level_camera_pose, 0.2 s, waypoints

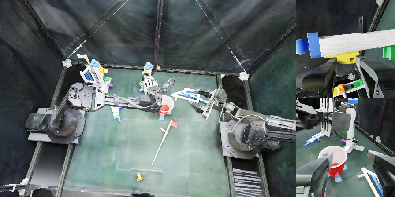R 222 756 358, -83 21 51, 52 0 85, 60. L -10 789 499, -26 29 92, 13 96 -26, 29. Camera 984, 1 91 42, 100 -1 0
R556689339417521551552500585060 L498697375474529592513596474029

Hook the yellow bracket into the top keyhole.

R555689339417522551552499585061 L496697376473503596500600497000
